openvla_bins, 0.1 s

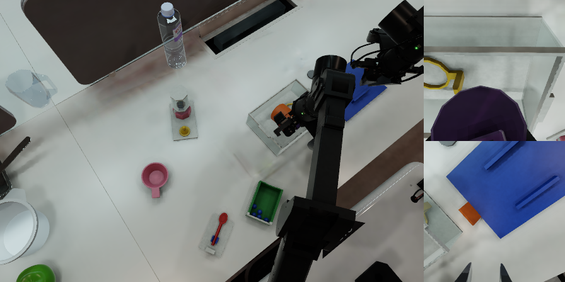R 403 -151 731, -9 26 96, 99 7 7, 21. L 199 -60 747, -17 15 97, -78 58 -22, 52. Camera 772, 0 -37 -93

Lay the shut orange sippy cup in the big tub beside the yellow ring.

128 128 128 128 128 128 58 128 128 128 128 128 128 109
